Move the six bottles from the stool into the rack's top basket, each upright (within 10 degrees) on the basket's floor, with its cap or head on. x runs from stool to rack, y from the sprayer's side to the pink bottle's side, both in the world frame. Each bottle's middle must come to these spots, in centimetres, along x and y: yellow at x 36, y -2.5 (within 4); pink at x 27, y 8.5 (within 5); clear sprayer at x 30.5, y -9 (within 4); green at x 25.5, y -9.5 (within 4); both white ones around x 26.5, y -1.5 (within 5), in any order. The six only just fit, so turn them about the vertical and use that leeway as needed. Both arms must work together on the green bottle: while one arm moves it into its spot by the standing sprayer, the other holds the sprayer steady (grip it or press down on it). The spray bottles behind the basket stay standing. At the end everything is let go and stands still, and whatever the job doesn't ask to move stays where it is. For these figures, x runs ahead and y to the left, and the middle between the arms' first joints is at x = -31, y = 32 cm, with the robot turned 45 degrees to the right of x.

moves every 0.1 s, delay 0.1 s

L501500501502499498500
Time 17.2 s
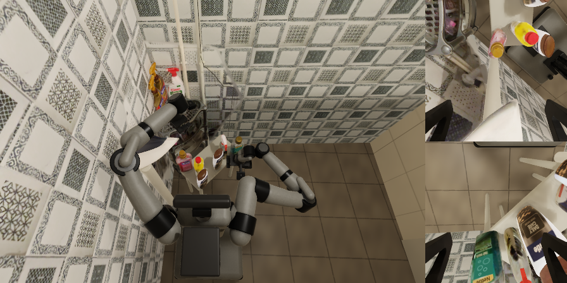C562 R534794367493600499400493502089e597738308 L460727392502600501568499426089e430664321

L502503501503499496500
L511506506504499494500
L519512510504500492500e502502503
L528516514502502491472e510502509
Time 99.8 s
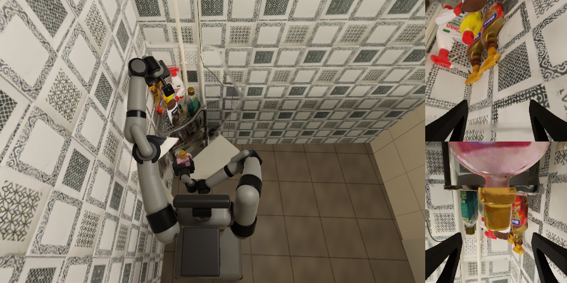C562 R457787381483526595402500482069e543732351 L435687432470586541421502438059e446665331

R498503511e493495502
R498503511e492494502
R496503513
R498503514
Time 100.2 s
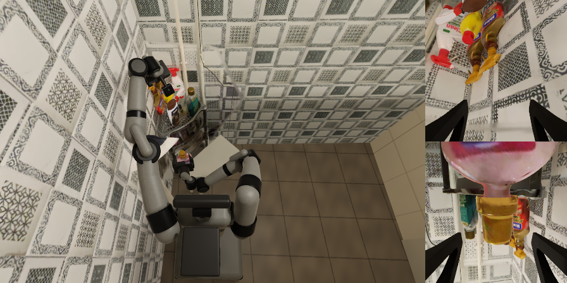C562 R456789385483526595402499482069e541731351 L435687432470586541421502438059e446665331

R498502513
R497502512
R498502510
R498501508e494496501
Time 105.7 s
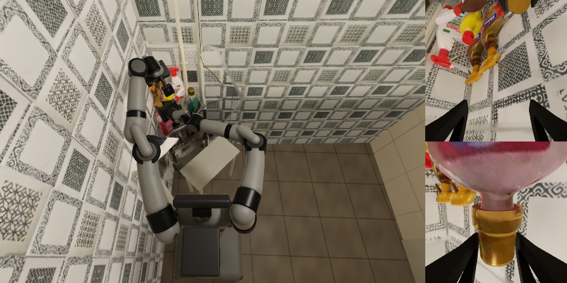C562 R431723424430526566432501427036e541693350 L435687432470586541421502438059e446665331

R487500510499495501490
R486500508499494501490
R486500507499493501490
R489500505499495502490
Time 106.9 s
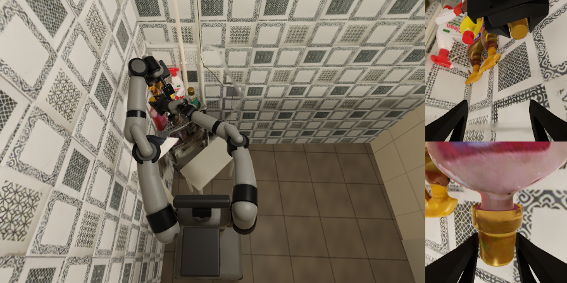C562 R421725434419526552446501416036e525699354 L435687432470586541421502438059e446665331

R503506514
R501504508
R499506504
R500509505
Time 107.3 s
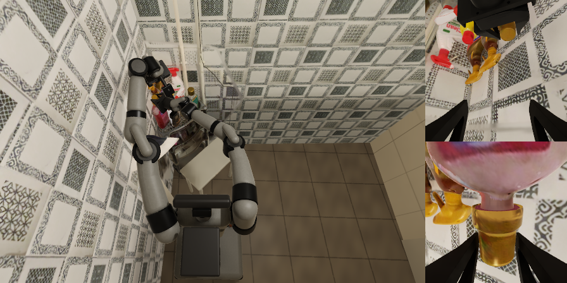C562 R422728439419526553446501416036e521702354 L435687432470586541421502438059e446665331

R501512507e495514504
R502510508e497514504
R501512504
R500516501
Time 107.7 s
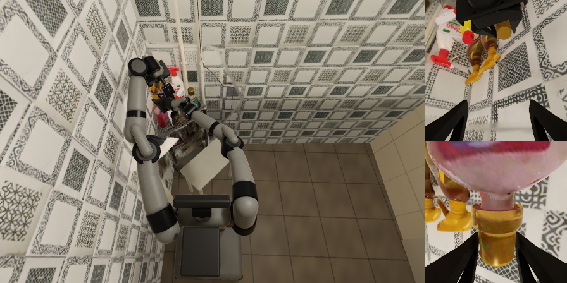C562 R423731441419525553446501416036e520706355 L435687432470586541421502438059e446665331

R500514500
R499513499
R499513499
R499513498
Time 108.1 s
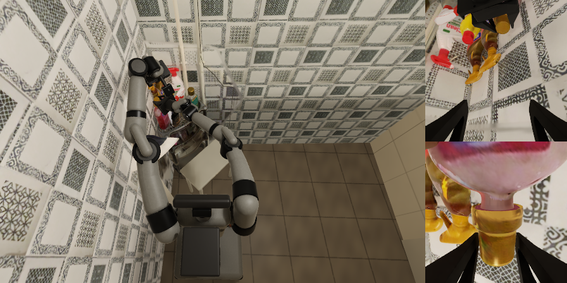C562 R423736442419525553446501416036e519708355 L435687432470586541421502438059e446665331

R499513498
R500512499
R499510499
R499509498
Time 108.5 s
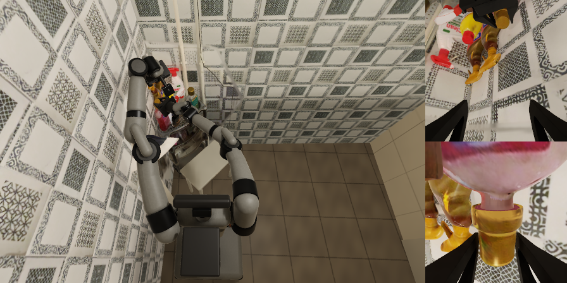C562 R423740442419525553446500416036e519710356 L435687432470586541421502438059e446665331

R499508498
R499508498
R499507498
R499507498
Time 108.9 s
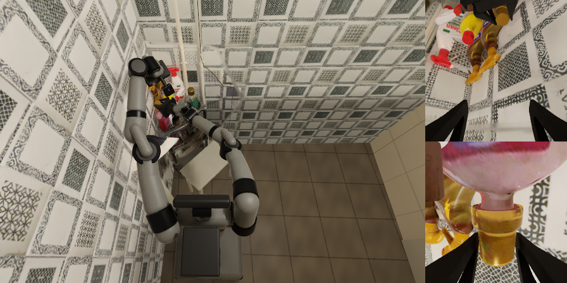C562 R423743442419525553446500416036e519712356 L435687432470586541421502438059e446665331

R499507499
R498507498
R498506498
R499507498
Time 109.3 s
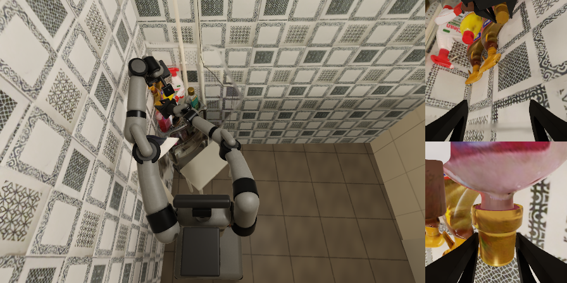C562 R423745442419525553445500416036e518713356 L435687432470586541421502438059e446665331

R499506498
R499507498
R498507498
R498507497
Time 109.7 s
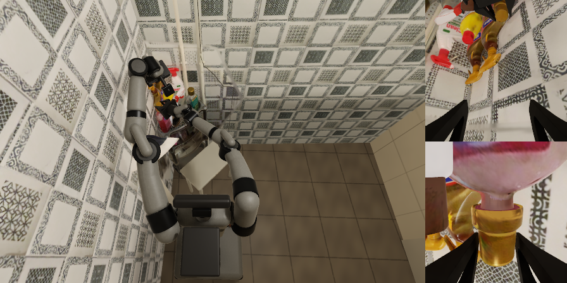C562 R423747442419525553445500416036e518714356 L435687432470586541421502438059e446665331

R498506497
R498506497
R498506497
R498505496
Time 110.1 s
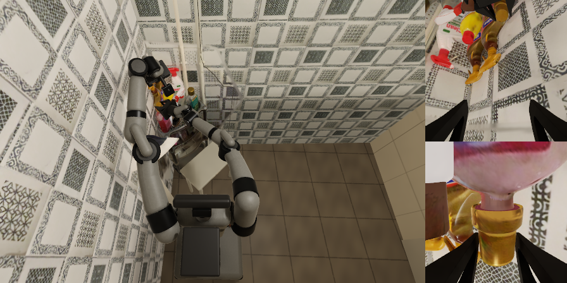C562 R423747442419525553445501416036e518714356 L435687432470586541421502438059e446665331

R499505496
R500506497
R500506497
R500506497
R500505498
R499504498
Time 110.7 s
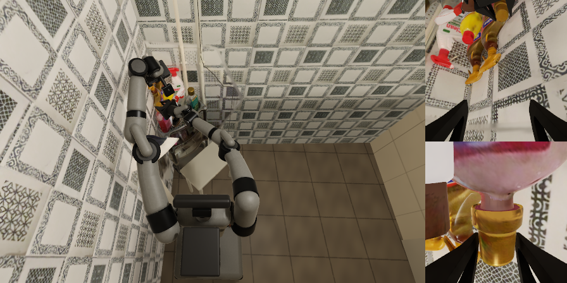C562 R423747442419524553445500416036e518714356 L435687432470586541421502438059e446665331

R499503498
R499503498
R499503499
R499502499
R499502498
R500503499
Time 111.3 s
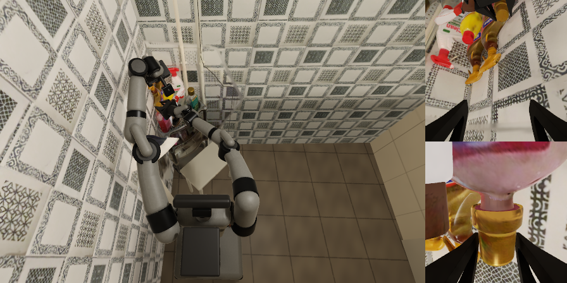C562 R423747442418524553446500416036e517714356 L435687432470586541421502438059e446665331

R500502499
R500502499500499499517
R500502499500499499517
R500502499500499499515
R502500503
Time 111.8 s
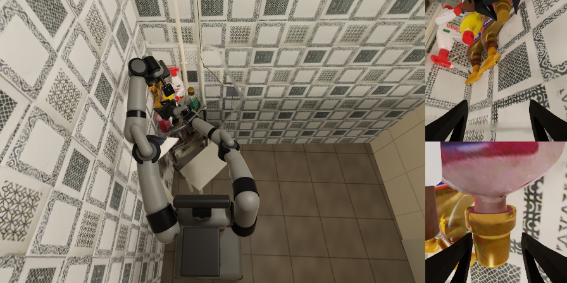C562 R422748441417525551448499415050e517714356 L435687432470586541421502438059e446665331

R503500503
R502499503
R502499502
R509493497
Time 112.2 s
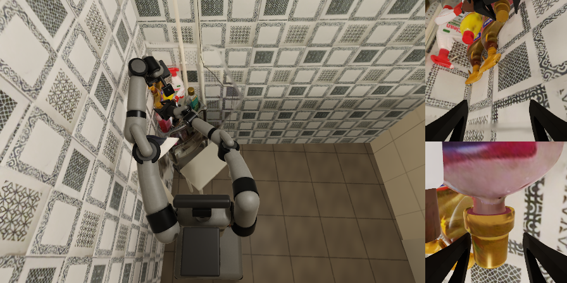C562 R422748441418525551447500415051e520714356 L435687432470586541421502438059e446665331

R516487491
R529478487500501500519
R538473487501502500519
R543471486501503500511
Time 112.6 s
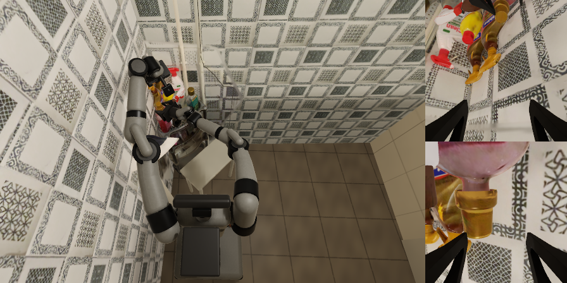C562 R427743434416525549449498414063e530711356 L435687432470586541421502438059e446665331

R544471486501503500500
R542471485
R540470484
R526480493
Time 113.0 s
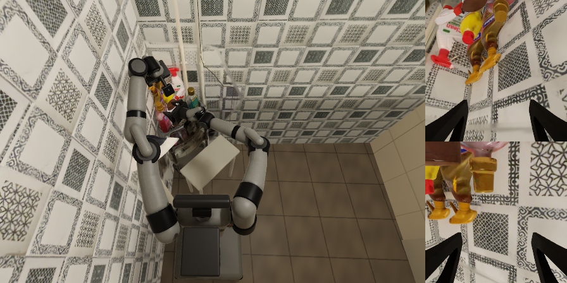C562 R442733426417525549449498414069e547701352 L435687432470586541421502438059e446665331

R511491501
R502498502
hold
R500499502
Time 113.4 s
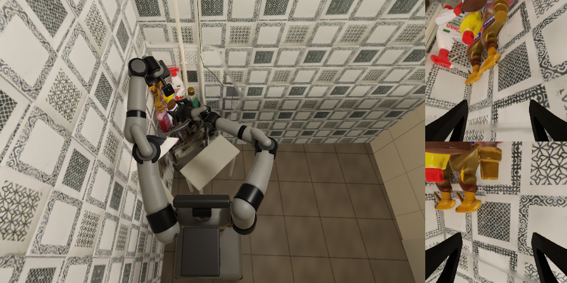C562 R447729425417525551448500415069e553698349 L435687432470586541421502438059e446665331

R501499502
hold
R504510499497501498500e501499499
R514537493490503493500e504499497
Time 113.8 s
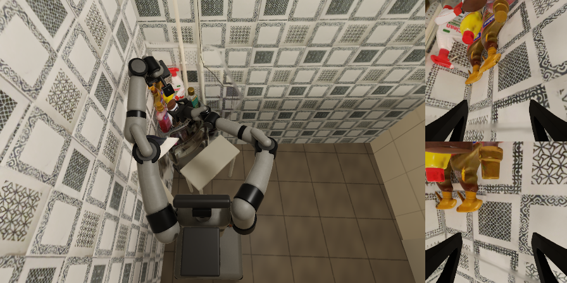C562 R447729425418525551447499415069e553698348 L435687432470586541421502438059e446665331

R531575482480505485500e509499494
R552605466470508479500e514499491
R573621446462510475500e518498488
R591622422457512472500e520497486
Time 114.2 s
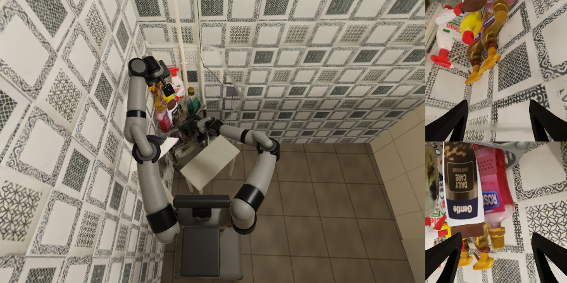C562 R462764414431558543438484423069e556697346 L435687432470586541421502438059e446665331

R558567449475507483500e513497490
R562557436474507484500e514497489
R578559405464510480500e516495486
R567551418470507483500e514498489
